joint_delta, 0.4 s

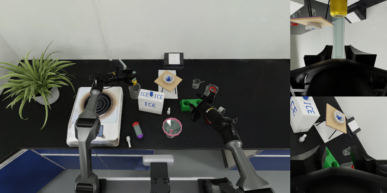R joints 6 69 -55 24 23 105, 362 -219 273, 83 25 -49, 54 -53 65, 45. L joints -4 134 -125 -67 53 79, 588 96 232, 53 -78 -35, 83 56 1, 22. Camera -117 17 998, 57 1 -82, 0 -100 -2

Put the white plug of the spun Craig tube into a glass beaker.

R503524491473497502501 L500481501494515504478
